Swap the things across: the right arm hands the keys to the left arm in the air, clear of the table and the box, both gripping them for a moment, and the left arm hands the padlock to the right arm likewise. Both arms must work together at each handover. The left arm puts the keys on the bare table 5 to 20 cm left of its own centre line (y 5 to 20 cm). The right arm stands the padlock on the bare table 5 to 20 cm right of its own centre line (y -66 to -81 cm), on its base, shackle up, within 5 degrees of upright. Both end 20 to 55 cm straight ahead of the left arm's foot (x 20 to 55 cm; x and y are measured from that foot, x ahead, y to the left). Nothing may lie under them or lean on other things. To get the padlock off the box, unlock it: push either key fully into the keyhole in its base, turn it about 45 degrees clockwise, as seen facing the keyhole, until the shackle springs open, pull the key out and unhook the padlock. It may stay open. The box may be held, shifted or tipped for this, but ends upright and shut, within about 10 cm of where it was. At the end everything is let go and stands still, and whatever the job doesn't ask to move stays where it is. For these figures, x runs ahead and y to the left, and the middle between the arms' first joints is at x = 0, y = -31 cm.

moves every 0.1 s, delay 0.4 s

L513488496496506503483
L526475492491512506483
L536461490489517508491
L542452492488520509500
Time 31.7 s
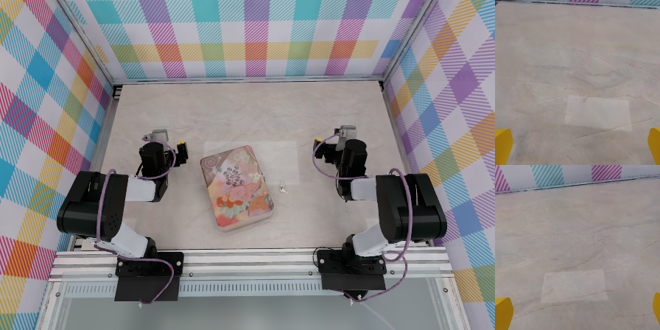C563 R572707381496543590600506502094 L426710378489546588599499513094

L543464486484520510500
L542479479479521512500
L542489475478521512500
L541490474479520512500
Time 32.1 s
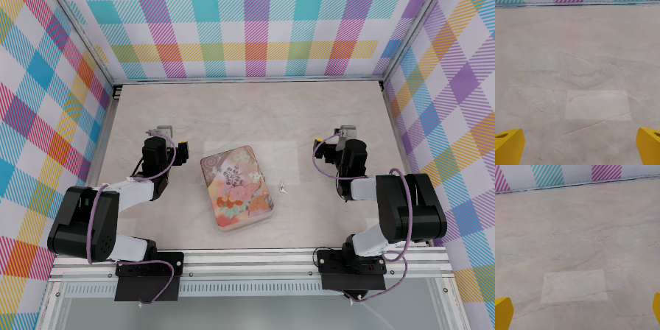C563 R572707381496543590600506502094 L432701377495549587600504503077

L529493479485515509500
L530495480486515509500
L532499480485516509500
L530498484488514508500
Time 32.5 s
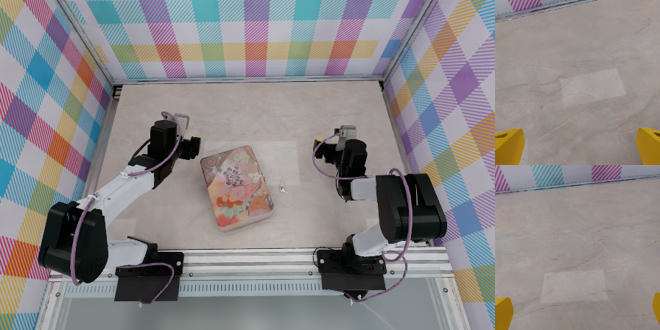C563 R572707381496543590600506502094 L446691375507562578598512482077

L533500484488515507500
L534504483487515508500
L531504485488513507500
L534503485488514507500
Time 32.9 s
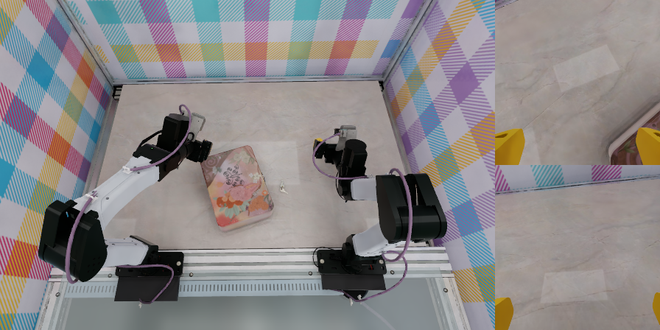C563 R572707381496543590600506502094 L457689370512572569593516466077

L535503483487515508500
L531502485489514507500
L534503483488515507500
L534504480487516508500
